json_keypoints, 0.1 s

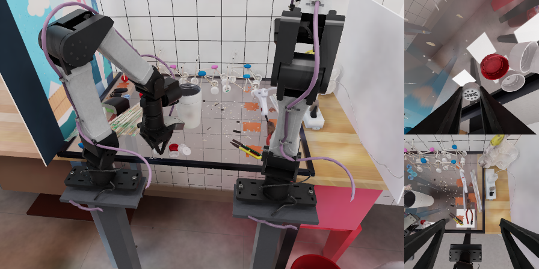R 277 -270 321, 48 1 -88, 1 -100 -1, 90. L 169 123 13, -1 0 -100, -63 -78 1, 27. Camera -528 -109 635, 78 10 -62, 12 -99 -1
{"right": {"points": [219.0, -271.7, 426.6, 275.9, -215.2, 321.9, 277.5, -324.8, 321.0]}, "left": {"points": [170.4, 122.9, 133.4, 154.3, 104.4, 13.6, 183.7, 141.1, 13.2]}}

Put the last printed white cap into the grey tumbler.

{"right": {"points": [219.0, -271.7, 426.7, 276.0, -215.2, 322.0, 277.6, -324.8, 321.1]}, "left": {"points": [170.4, 122.9, 133.4, 157.2, 107.9, 13.6, 180.9, 137.5, 13.3]}}
